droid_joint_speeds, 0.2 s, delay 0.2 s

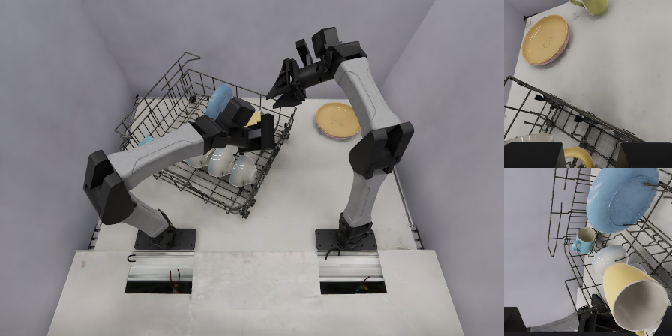R joints 16 111 121 -69 -56 29, 331 -50 325, 4 88 -48, 8 -48 -87, 43. L joints -49 85 72 -31 12 44, 262 -4 200, 31 -66 -68, -92 -2 -40, 9. Camera -191 10 855, 49 0 -87, 0 -100 0

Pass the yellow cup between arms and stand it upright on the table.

[0.00, 0.00, 0.00, 0.00, 0.00, -0.01, 0.42, 0.00, 0.00, 0.00, 0.00, 0.01, 0.00, 1.00]
